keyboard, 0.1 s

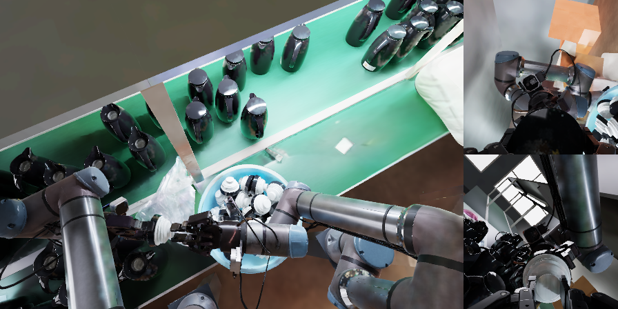R -139 631 17, -100 0 7, 5 -74 68, 30. L -190 633 21, 100 0 -7, -2 98 -21, 78. Camera 1016, 0 94 34, 100 0 0

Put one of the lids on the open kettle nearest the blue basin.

R> d8 z26 L> a3 x18
